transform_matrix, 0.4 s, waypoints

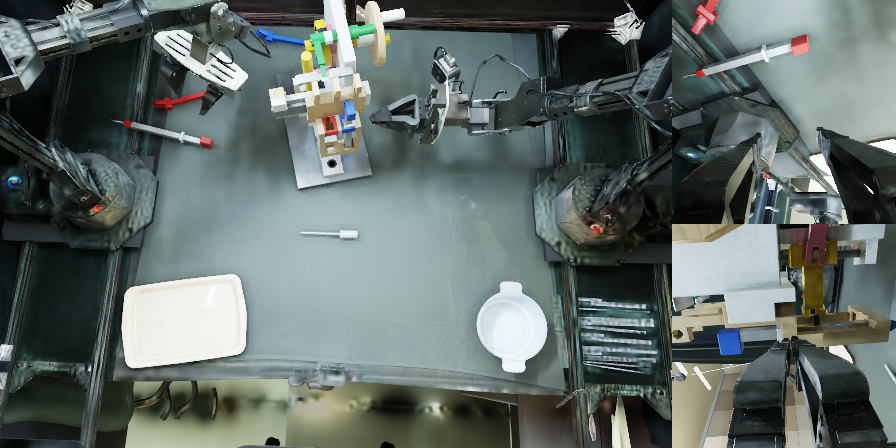R 107 -54 186, -1 100 0, -1 0 -100, 0. L 135 271 166, -22 34 -91, -47 -86 -21, 42. Camera -303 -5 972, 27 2 -96, 4 -100 -1
right matrix: 1.000 -0.006 -0.012 0.107 0.012 0.002 1.000 -0.054 -0.006 -1.000 0.002 0.186; gripper: 0.000
left matrix: 0.857 -0.465 -0.221 0.135 -0.380 -0.861 0.338 0.271 -0.347 -0.206 -0.915 0.166; gripper: 0.042

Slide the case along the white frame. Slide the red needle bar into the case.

right matrix: 1.000 -0.006 -0.013 0.107 0.013 0.003 1.000 -0.054 -0.006 -1.000 0.003 0.186
left matrix: 0.849 -0.176 -0.498 0.157 -0.089 -0.977 0.194 0.269 -0.521 -0.120 -0.845 0.073
